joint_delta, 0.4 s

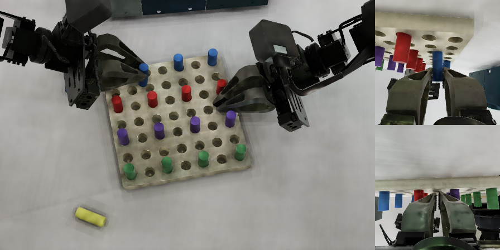R joints 9 43 20 73 61 -150, 342 -46 28, -16 82 -55, -98 -17 2, 2. L joints -6 37 25 -82 53 138, 386 78 49, 9 -80 -59, 98 19 -11, 12. Camera -1 5 702, 42 0 -91, 0 -100 0

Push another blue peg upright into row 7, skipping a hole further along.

R505512498487489504499 L505511489480505524488
